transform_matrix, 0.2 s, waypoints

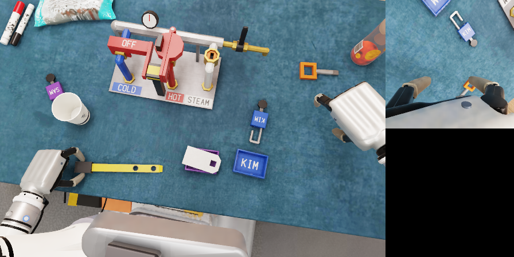R 322 -305 190, 15 14 -98, 72 67 21, 57, tips -3 60 127, -3 137 134, -9 86 77, -27 85 72, -46 91 69. L 145 253 14, 17 -53 -83, 98 18 8, 29, tips -2 70 134, 0 123 142, 10 86 85, 28 87 81, 46 93 78. Camera 127 -52 755, 22 4 -97, 15 -99 -1
right matrix: -0.681 0.717 0.152 0.322 0.732 0.666 0.142 -0.305 0.001 0.208 -0.978 0.190; gripper: 0.057; thumb: -0.003 0.060 0.127; index: -0.003 0.137 0.134; middle: -0.009 0.086 0.077; ring: -0.027 0.085 0.072; little: -0.046 0.091 0.069
left matrix: -0.111 0.980 0.166 0.145 0.827 0.183 -0.531 0.253 -0.551 0.078 -0.831 0.014; gripper: 0.029; thumb: -0.002 0.070 0.134; index: 0.000 0.123 0.142; middle: 0.010 0.086 0.085; ring: 0.028 0.087 0.081; little: 0.046 0.093 0.078

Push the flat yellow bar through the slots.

right matrix: -0.686 0.712 0.149 0.322 0.728 0.672 0.140 -0.305 0.000 0.205 -0.979 0.190; gripper: 0.063; thumb: -0.003 0.061 0.127; index: -0.003 0.136 0.134
left matrix: -0.106 0.981 0.160 0.144 0.826 0.177 -0.535 0.255 -0.554 0.075 -0.829 0.025; gripper: 0.000
